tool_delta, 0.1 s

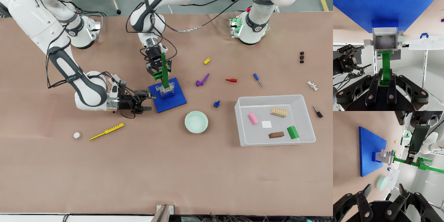R -96 902 378, 94 33 8, 29 -90 33, 86. L -38 856 488, 35 0 -94, 94 0 35, 24. Camera 1022, -3 94 35, 100 4 0

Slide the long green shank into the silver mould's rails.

R500500500 L500501511500500500476
